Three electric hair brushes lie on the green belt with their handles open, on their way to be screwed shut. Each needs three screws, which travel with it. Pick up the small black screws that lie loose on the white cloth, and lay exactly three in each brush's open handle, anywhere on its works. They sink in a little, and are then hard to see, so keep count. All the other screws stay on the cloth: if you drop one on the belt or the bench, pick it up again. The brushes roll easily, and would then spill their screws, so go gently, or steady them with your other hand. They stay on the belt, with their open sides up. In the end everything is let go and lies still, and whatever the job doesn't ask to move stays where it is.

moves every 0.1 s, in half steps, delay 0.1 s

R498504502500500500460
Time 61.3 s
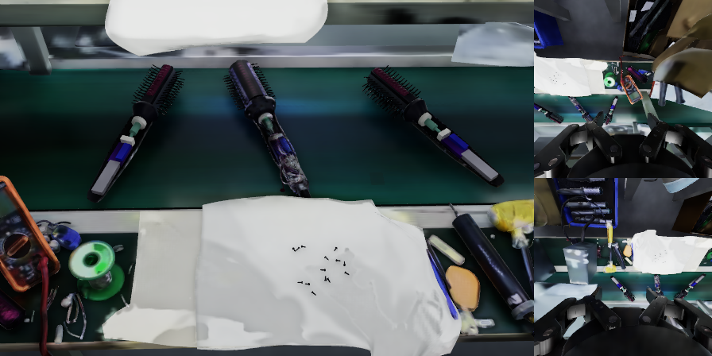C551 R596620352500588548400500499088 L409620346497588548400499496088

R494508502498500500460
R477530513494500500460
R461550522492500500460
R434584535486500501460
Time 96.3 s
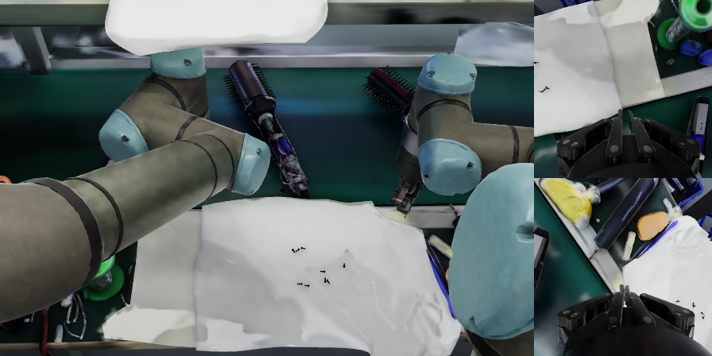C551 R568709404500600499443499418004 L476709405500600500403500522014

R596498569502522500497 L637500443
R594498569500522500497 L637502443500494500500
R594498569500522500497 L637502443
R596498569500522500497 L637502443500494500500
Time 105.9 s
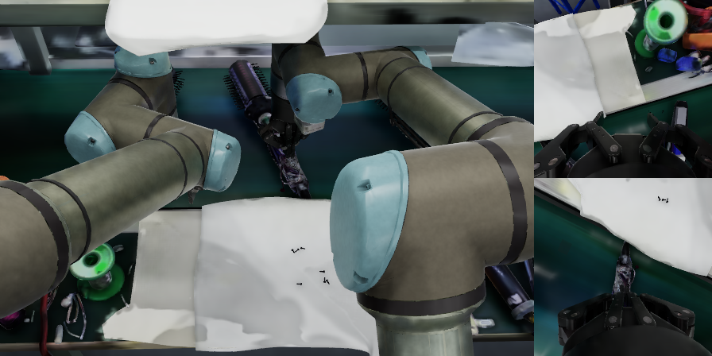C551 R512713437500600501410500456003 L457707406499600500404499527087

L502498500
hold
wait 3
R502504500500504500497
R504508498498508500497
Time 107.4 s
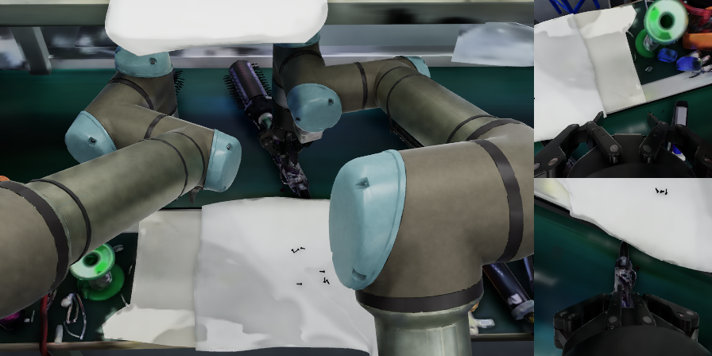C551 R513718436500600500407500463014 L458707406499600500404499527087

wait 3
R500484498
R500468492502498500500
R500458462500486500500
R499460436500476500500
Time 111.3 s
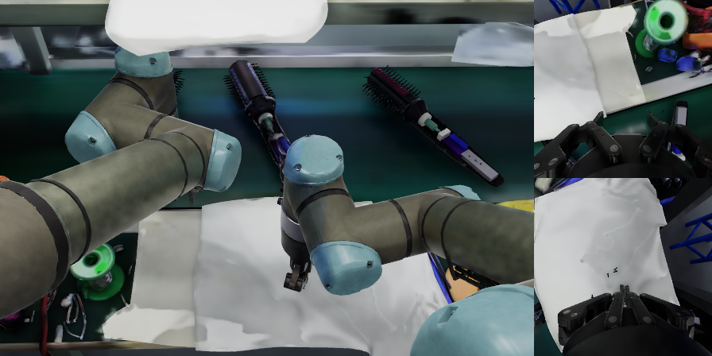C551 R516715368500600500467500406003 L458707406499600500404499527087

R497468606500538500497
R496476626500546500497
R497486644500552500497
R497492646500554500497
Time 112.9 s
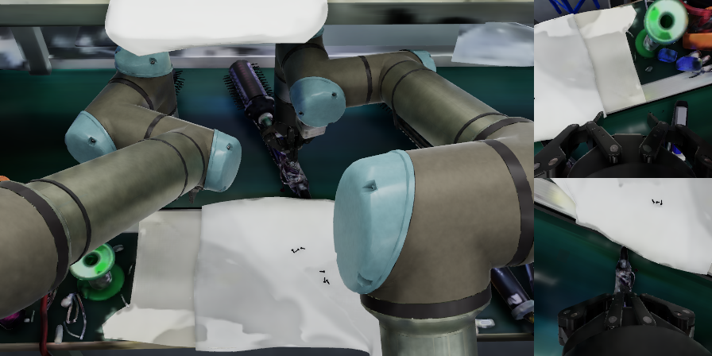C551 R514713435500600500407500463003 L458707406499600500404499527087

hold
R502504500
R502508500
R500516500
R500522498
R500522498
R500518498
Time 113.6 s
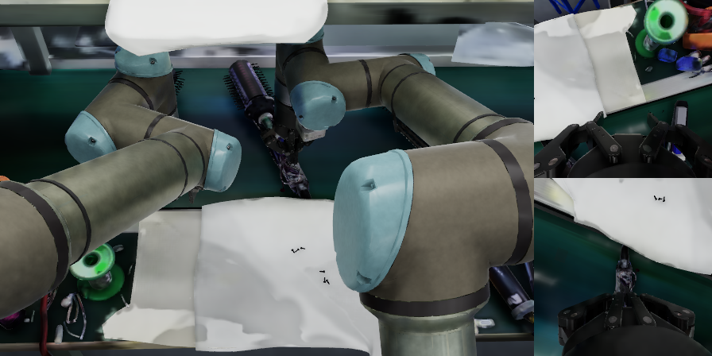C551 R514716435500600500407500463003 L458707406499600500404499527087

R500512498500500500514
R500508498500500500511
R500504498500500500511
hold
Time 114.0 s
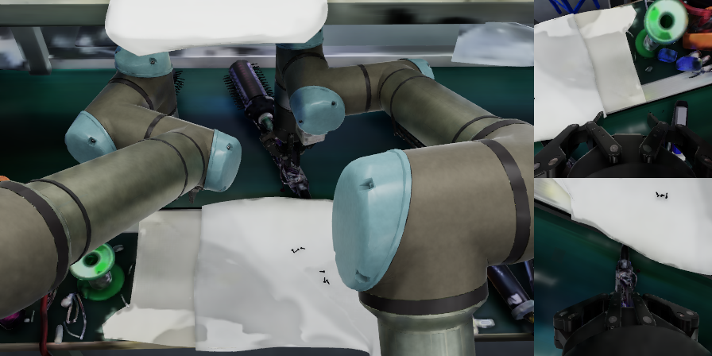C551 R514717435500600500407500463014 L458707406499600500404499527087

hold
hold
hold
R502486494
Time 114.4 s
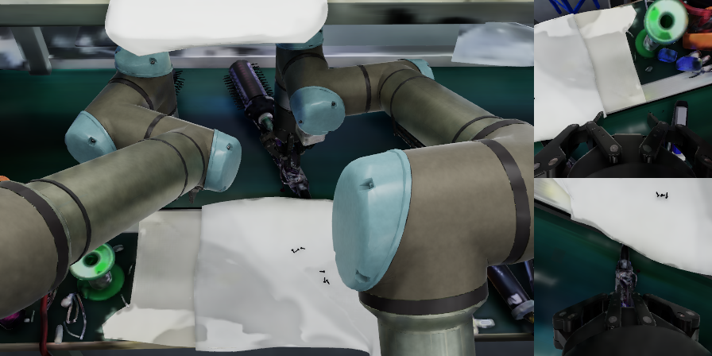C551 R514718435500600500407500463014 L458707406499600500404499527087

R502470490
R506460460500492500500
R509458435500484500500
R515468389500474500500
R517472367502472500500
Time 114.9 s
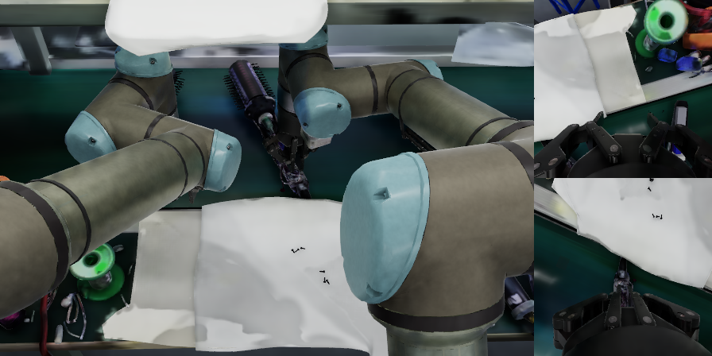C551 R516712426500600499410500457014 L458707406499600500404499527087

R520482347502468500500
R521488349502468500500
R519498351500468500500
R519504353500468500500
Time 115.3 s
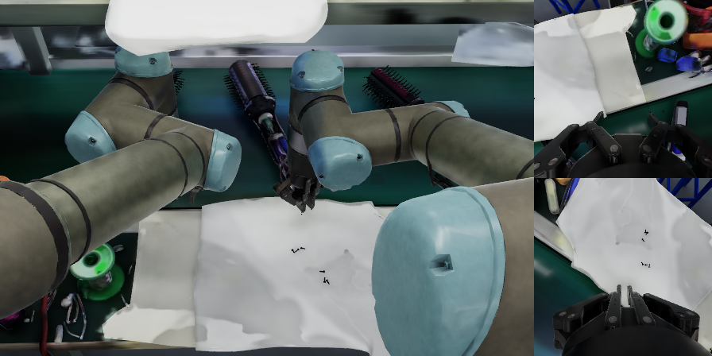C551 R519710399500600500420500440014 L458707406499600500404499527087

R514508381500474500500
R511510405502480502500
R506508450502490502500
R503506472500494500500
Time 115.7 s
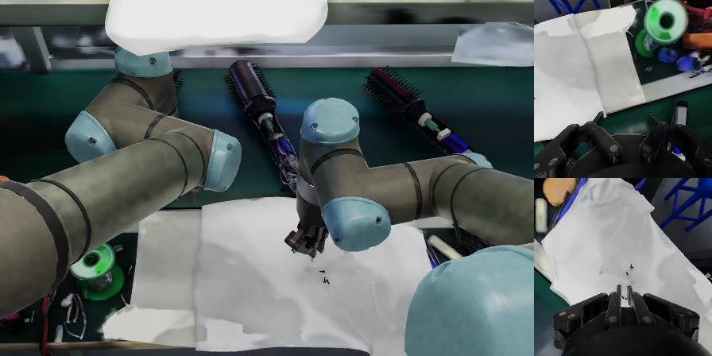C551 R522712379500600500430500429014 L458707406499600500404499527087

R502502496
hold
hold
hold
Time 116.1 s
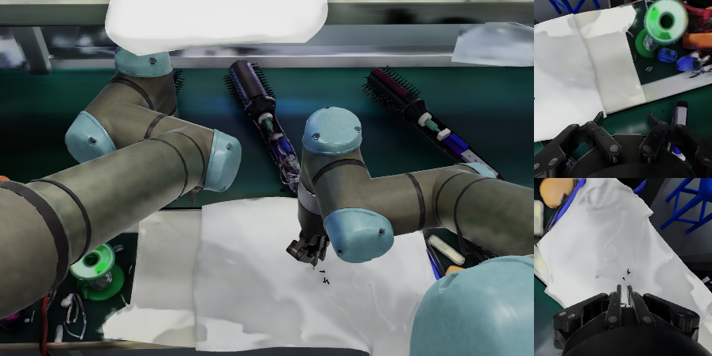C551 R523713377500600500431500428014 L458707406499600500404499527087

R506504492
R513510485
R517518483
R517520487
R510520492
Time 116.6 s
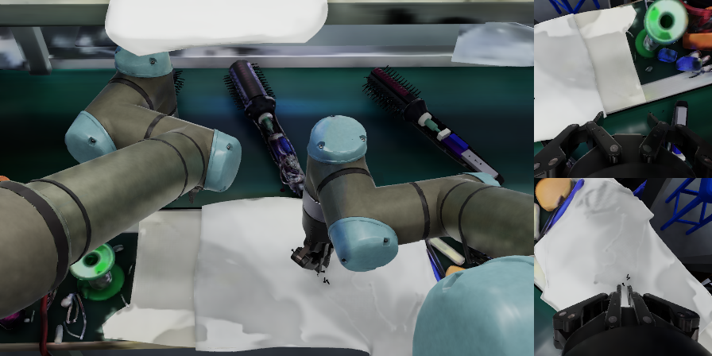C551 R525715374500600499431500428014 L458707406499600500404499527087

R506520496
R502512500502498502486
R500506500502498502486
R500502500500500500486
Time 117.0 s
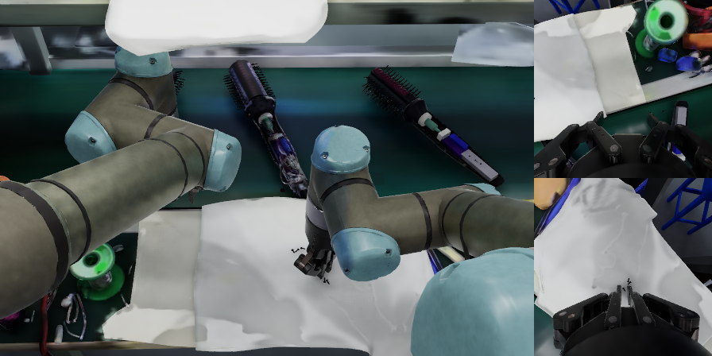C551 R526718374500600501431500427005 L458707406499600500404499527087

R500498494498500500495
R500498498500500500495
R500500500500500500495
hold
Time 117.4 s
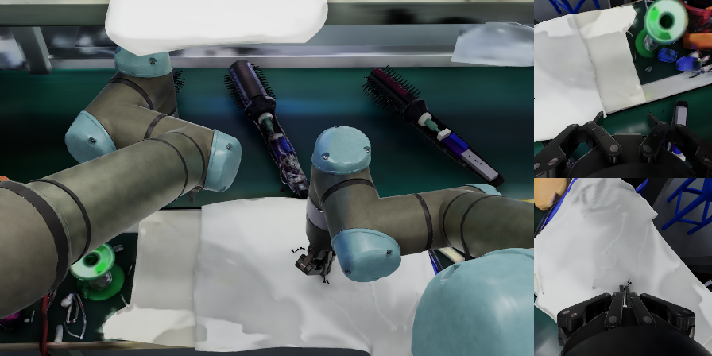C551 R526718373500600500431500428005 L458707406499600500404499527087

hold
R500498500
R500496500
R500494500
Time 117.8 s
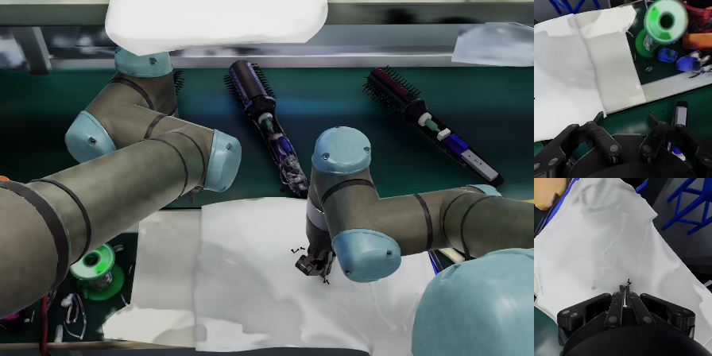C551 R526718373500600500431500428005 L458707406499600500404499527087

R500494500
R500494500
R500496502
R500496502
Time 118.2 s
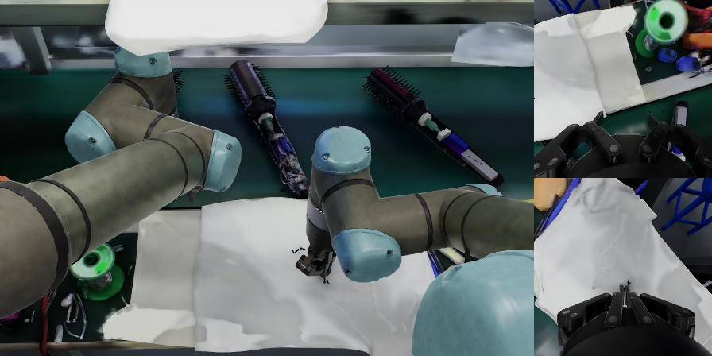C551 R526718373500600500431500428005 L458707406499600500404499527087

R500496502
R500496502
R498482506
R498468510
R494458534500508500496
R491462557500512500496
R483470593500520500496
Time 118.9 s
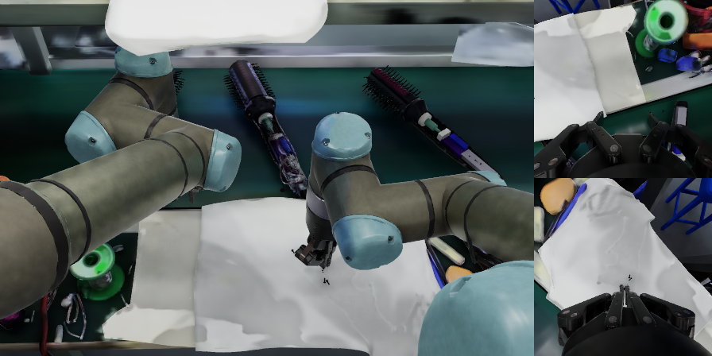C551 R525712377500600500429500429005 L458707406499600500404499527087

R479480611500522500496
R476488627500526500496
R476496627500526500496
R476502627500526500496
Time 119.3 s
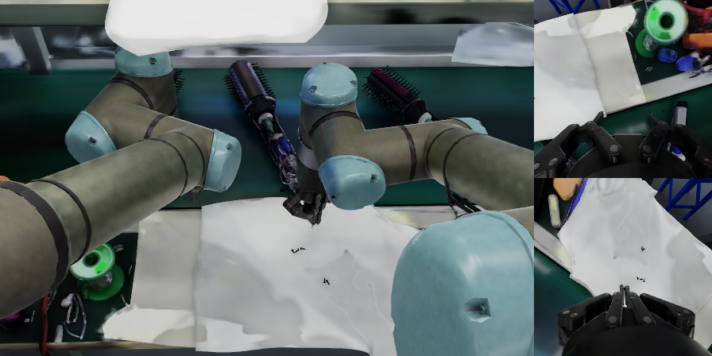C551 R522708397500600500420500440004 L458707406499600500404499527087

R476504627500526500496
R478510625500524500496
R478516621500524500496
R483520599500520500496
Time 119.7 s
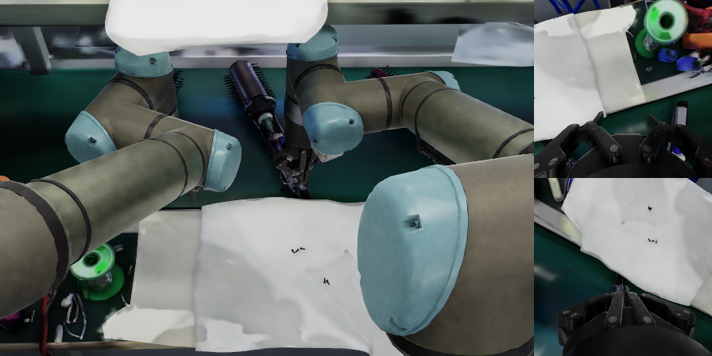C551 R517709420500600501411500454004 L458707406499600500404499527087

R486520579498518500496
R492518542498510500496
R495516524
R498510504
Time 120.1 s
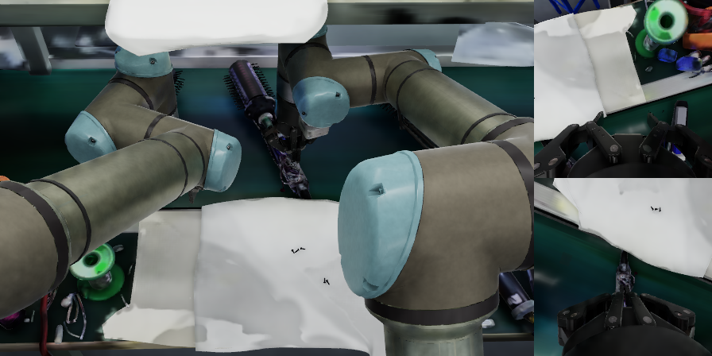C551 R515711433500600500407500463004 L458707406499600500404499527087

R498506504
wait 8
R500506500
R500510500
R500518500
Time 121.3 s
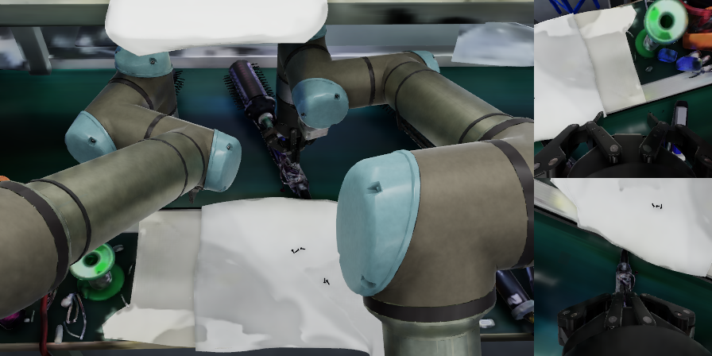C551 R515713434500600500407500463004 L458707406499600500404499527087

R500524496
R500524496
R500520498
R500512498500500500514
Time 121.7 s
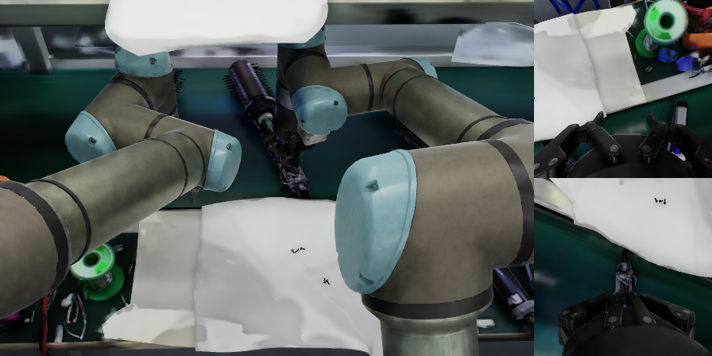C551 R515716434500600500407500463004 L458707406499600500404499527087

R500508498500500500510
R500504498500500500510
hold
hold
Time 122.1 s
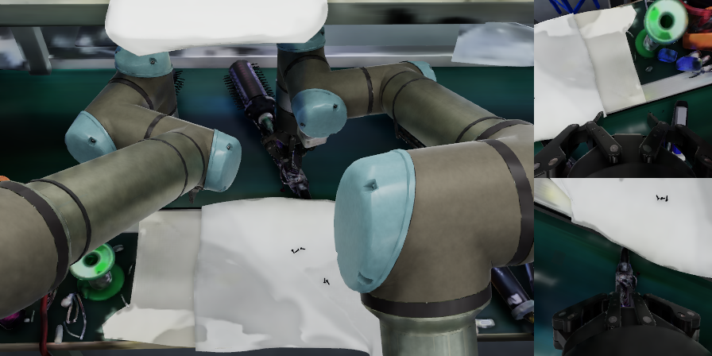C551 R515717434500600500407500463015 L458707406499600500404499527087

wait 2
R502480494
R502458490
R510444461
R517446441
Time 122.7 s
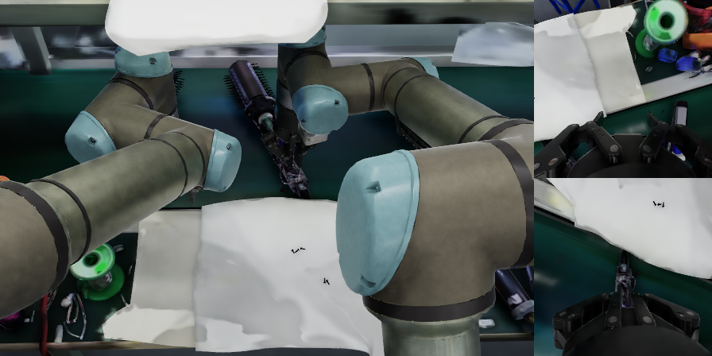C551 R515714432500600500407500463014 L458707406499600500404499527087

R531460402
R538472384
R542486368500500500540
R540490370500500500540
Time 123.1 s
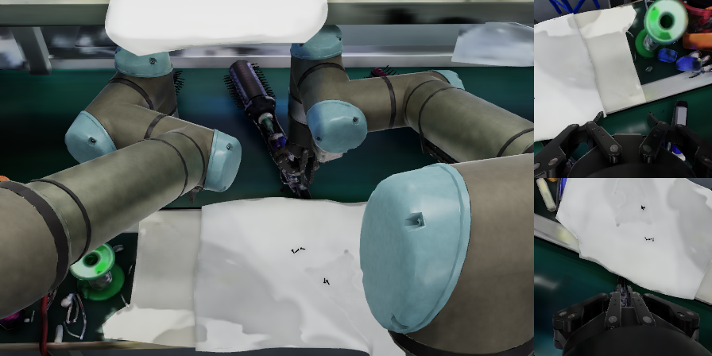C551 R520708414500600500407500463014 L458707406499600500404499527087

R533494394500500500540
R528494417502500500540
R516496455502500500540
R511496473502500500536
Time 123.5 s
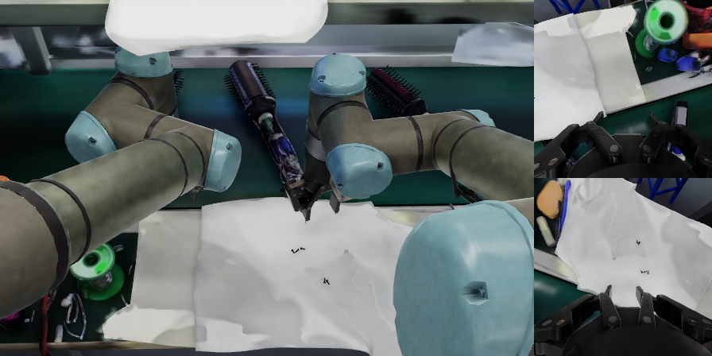C551 R526707396500600500407500463058 L458707406499600500404499527087

R504496496500500500524
R504496498500500500511
R502496502
hold
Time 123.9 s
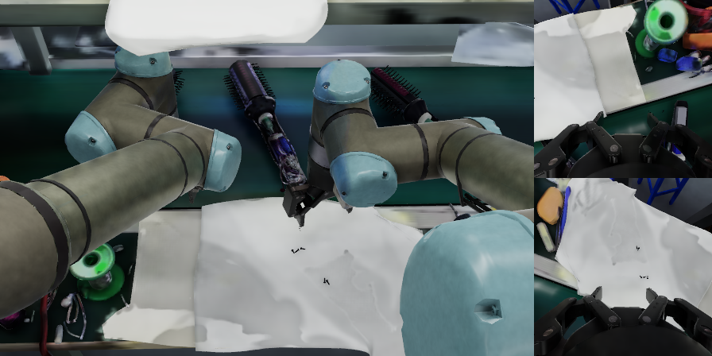C551 R527707394500600500407500463087 L458707406499600500404499527087

hold
L500500502500498500460
L498500502500496500460
L486500507500482500460
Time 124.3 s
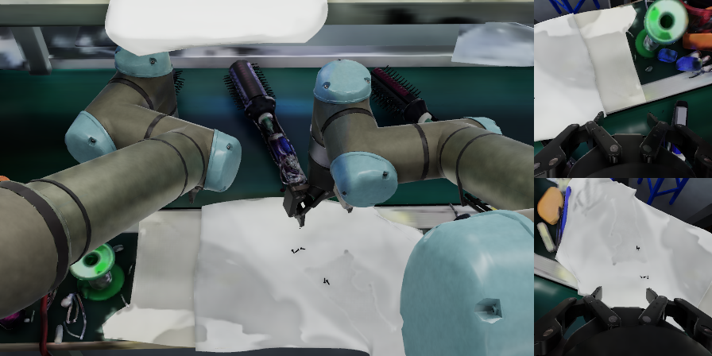C551 R527707394500600500407500463087 L458707406500600500404499526079

L476504509498470500460
L463506516500450500461
L457508520500440498472
L449508523500432500486
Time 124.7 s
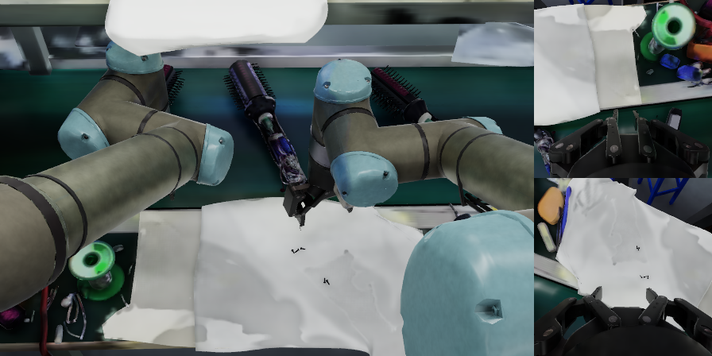C551 R527707394500600500407500463087 L453707408500600500400500505025

L447508525500432500500
L449508523500430500500
L447508525500430500500
L449508525500430500500
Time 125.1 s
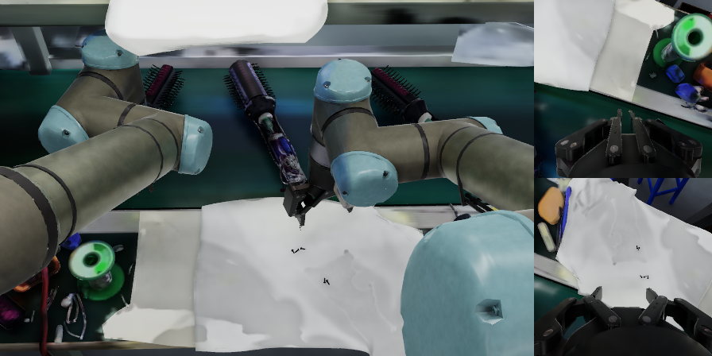C551 R527707394500600500407500463087 L444708412500600500407500462018

L447508525500430500500
L447508523500430500500
L447508523500430500500
L451508522500434500500
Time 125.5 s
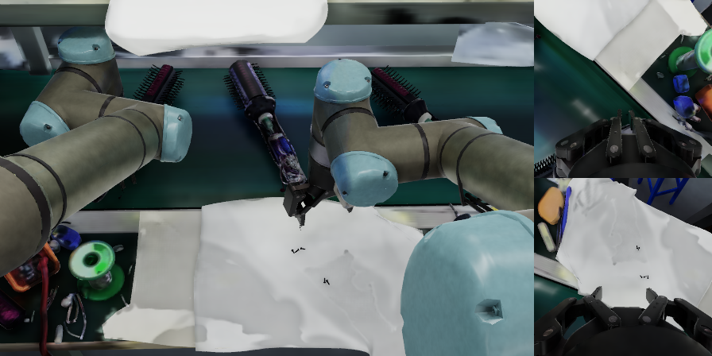C551 R527707394500600500407500463087 L434710417500600500432500426018

L451508522500434500500
L459506518500446500500
L467506514500456500500
L482504507500476500500
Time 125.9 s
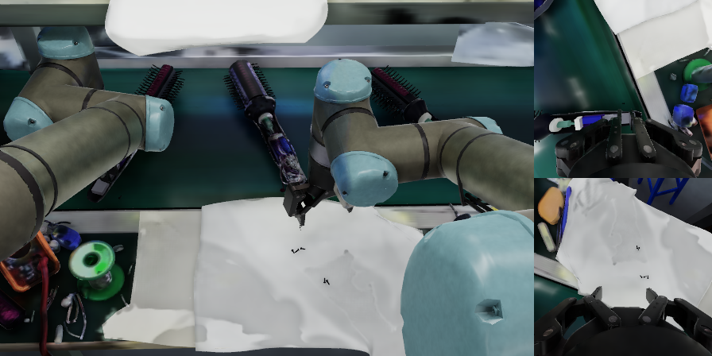C551 R527707394500600500407500463087 L426711420500600500465500406018

L490502506500488500500
hold
hold
hold
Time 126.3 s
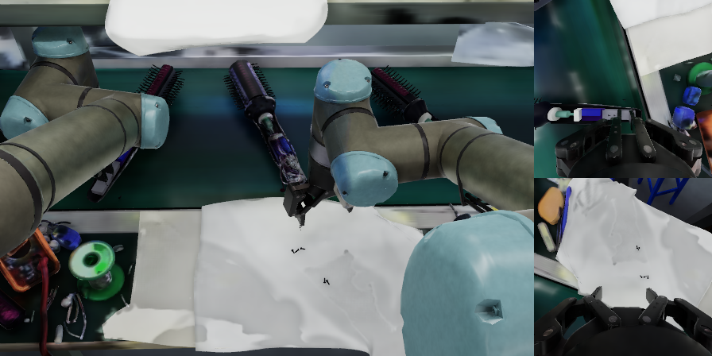C551 R527707394500600500407500463087 L424711421500600500472500404018

hold
L506502498
L512504497500504500500
L522506493500508500500
L530506493500512500500
L532510492500510500500
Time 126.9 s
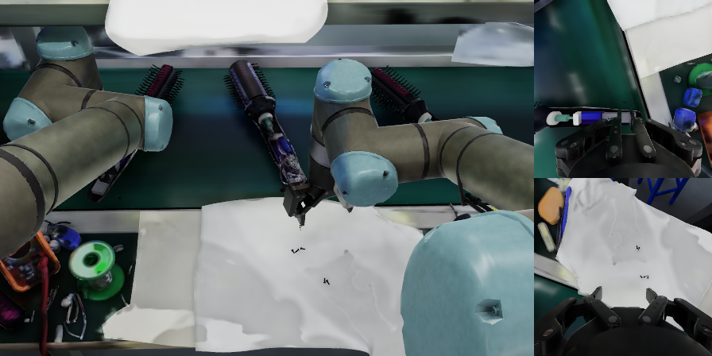C551 R527707394500600500407500463087 L426712420500600500470500405018

L528510495500510500500
L518514497500506500500
L510518498
L504522498
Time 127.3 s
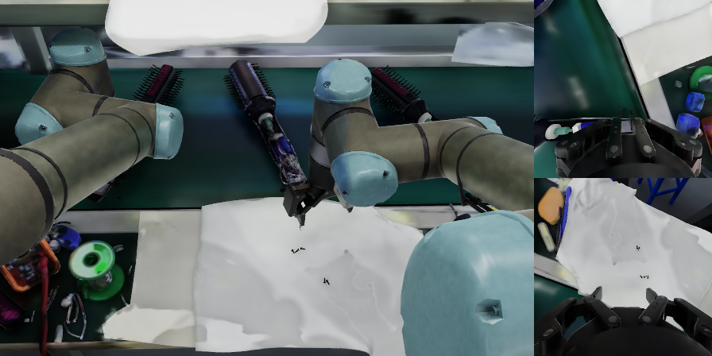C551 R527707394500600500407500463087 L430714420500600500465500406018

L502524498
L502522498
L502518500
L502510498
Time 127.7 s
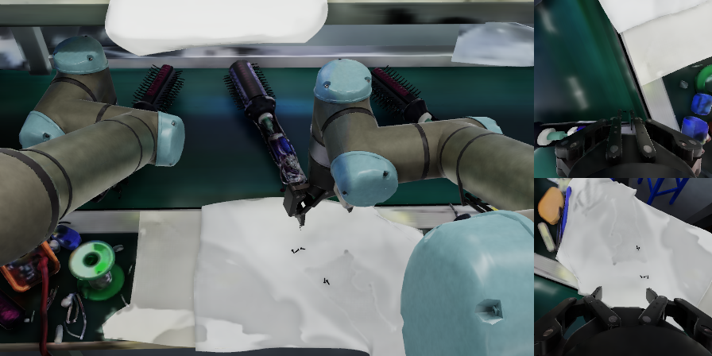C551 R527707394500600500407500463087 L430718419500600500465500406018

L502504500
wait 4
L502502500
L502506500
L500518500
L500530500
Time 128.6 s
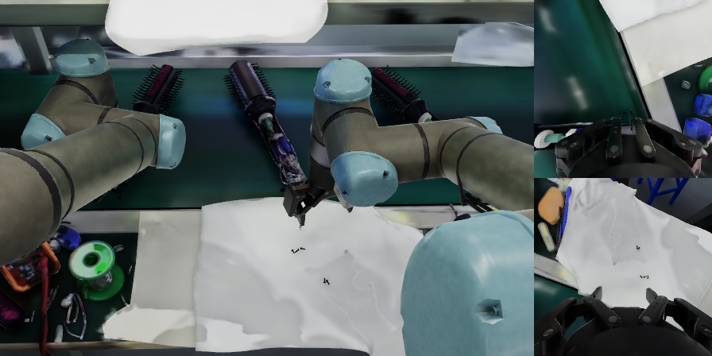C551 R527707394500600500407500463087 L431719420500600500465500406018

L498538498
L498538498
L498526498
L500516500
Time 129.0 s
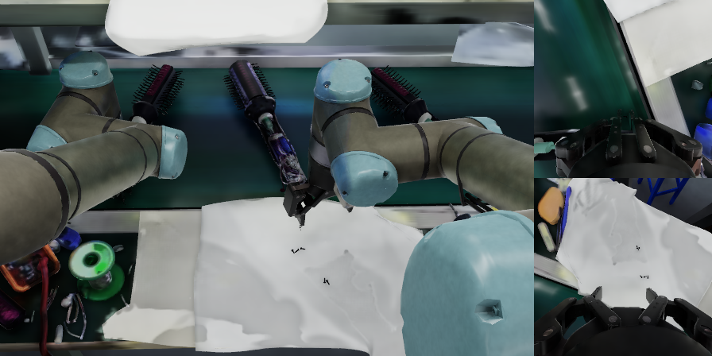C551 R527707394500600500407500463087 L431725420500600500465500406018

L500504500
L498502500
L498500500
hold
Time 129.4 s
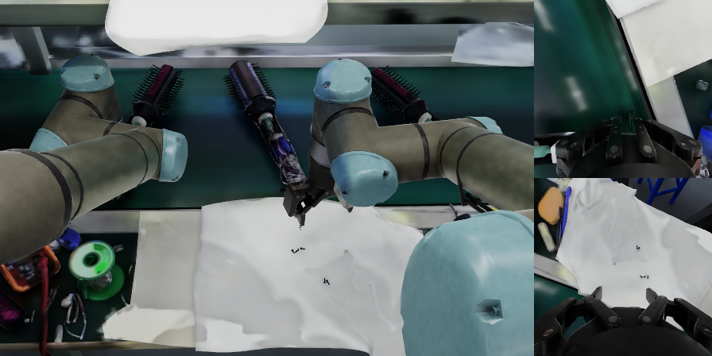C551 R527707394500600500407500463087 L431726420500600500465500406018

L498502500
hold
L498502500
L498504498
L498504498
L498504498
L500504500
L500504500
L500504500
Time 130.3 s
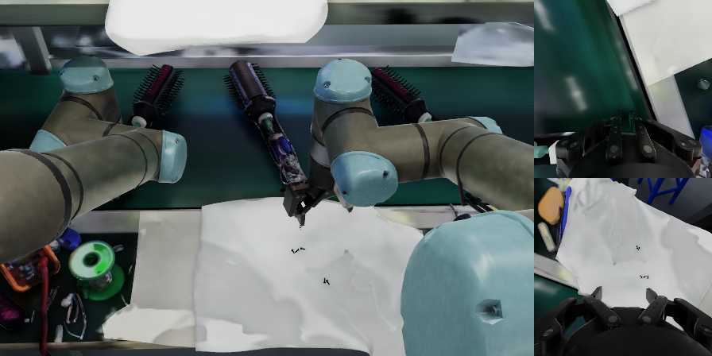C551 R527707394500600500407500463087 L430727420500600500465500406018

hold
L500504500
L500500500
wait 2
L500498500
L500496498
L500494500
L500494500
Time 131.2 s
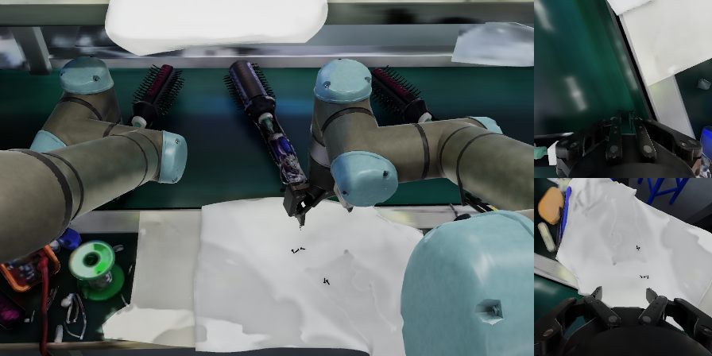C551 R527707394500600500407500463087 L430727419500600500465500406018

L500498502
hold
L500500502500500500482
L500500500500500500482
